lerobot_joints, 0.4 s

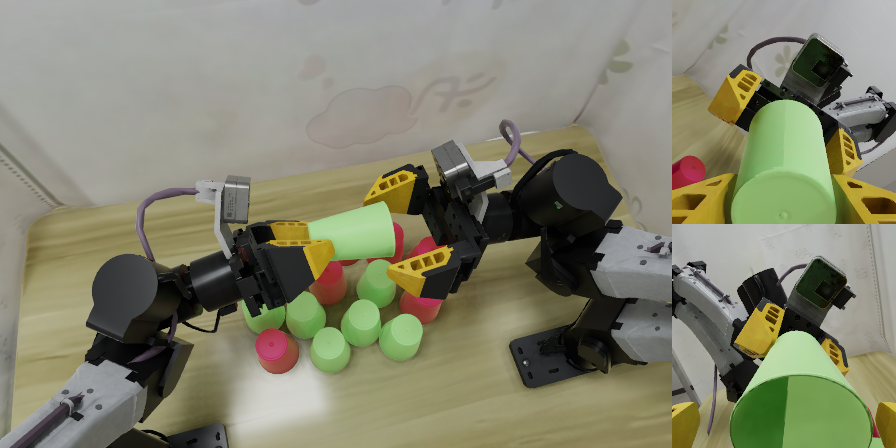R joints 36 64 16 59 -51 25, 159 -37 245, 5 99 12, 95 -2 -30, 89. L joints -36 65 17 56 49 -58, 169 33 245, 9 -99 10, -63 2 78, 45. Camera -5 61 713, 37 -10 -92, -25 -97 0
{"right_j1.pos": 35.6, "right_j2.pos": 63.8, "right_j3.pos": 15.6, "right_j4.pos": 58.6, "right_j5.pos": -50.8, "right_j6.pos": 25.0, "right_grip.pos": 94, "left_j1.pos": -35.8, "left_j2.pos": 64.7, "left_j3.pos": 17.3, "left_j4.pos": 56.3, "left_j5.pos": 48.6, "left_j6.pos": -58.5, "left_grip.pos": 48}

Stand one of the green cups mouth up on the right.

{"right_j1.pos": 35.6, "right_j2.pos": 64.7, "right_j3.pos": 15.9, "right_j4.pos": 58.7, "right_j5.pos": -49.5, "right_j6.pos": 24.1, "right_grip.pos": 94, "left_j1.pos": -35.8, "left_j2.pos": 64.7, "left_j3.pos": 17.3, "left_j4.pos": 56.3, "left_j5.pos": 48.6, "left_j6.pos": -58.5, "left_grip.pos": 37}
